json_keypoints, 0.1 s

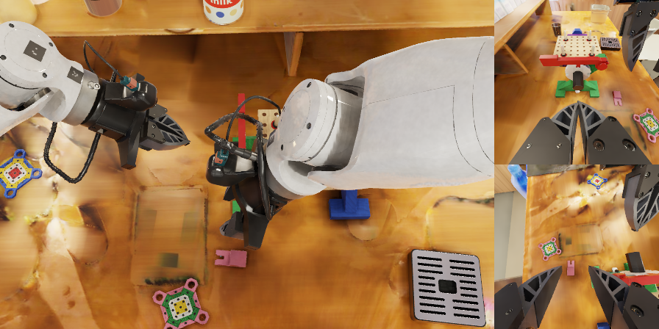R 299 51 177, 0 45 -89, 99 -12 -6, 45. L 424 130 158, -2 -69 -72, -100 1 1, 6. Camera 94 39 784, 42 -1 -91, -4 -100 0
{"right": {"points": [298.4, -2.9, 283.6, 266.5, 55.1, 178.4, 330.8, 47.3, 174.7]}, "left": {"points": [426.4, 213.3, 244.9, 411.3, 130.5, 158.3, 437.6, 130.2, 158.1]}}

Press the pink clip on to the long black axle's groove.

{"right": {"points": [264.5, -10.6, 265.9, 233.8, 25.8, 151.0, 299.0, 18.1, 149.9]}, "left": {"points": [426.2, 213.1, 244.9, 411.8, 130.3, 158.4, 436.9, 130.0, 158.2]}}
